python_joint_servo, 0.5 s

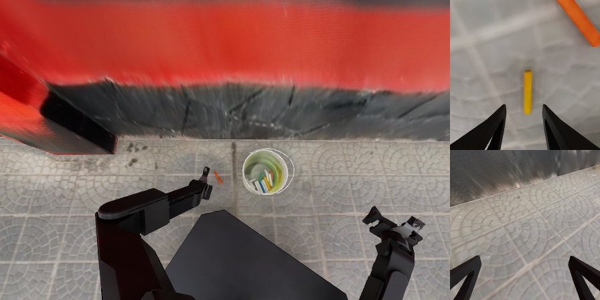R joints -7 9 -1 -85 0 1 35, 614 -281 256, 84 -10 -53, -2 -99 15, 99. L joints 0 -45 -48 76 73 32 -37, 314 378 40, 0 1 -100, 29 -96 -1, 42. Torso joints 327. Base. Camera 300 254 950, 27 15 -95, 55 -84 2
right.servo_j([-0.118, 0.154, -0.016, -1.486, -0.001, 0.011, 0.603])
right.gripper.move(0.099)
left.servo_j([-0.004, -0.778, -0.834, 1.326, 1.276, 0.552, -0.654])
left.gripper.move(0.042)
torso.move(0.327)
base.move(0.000, 0.000, 0.000)

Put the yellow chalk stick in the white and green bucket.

left.servo_j([0.020, -0.725, -0.852, 1.218, 1.268, 0.499, -0.629])
left.gripper.move(0.043)
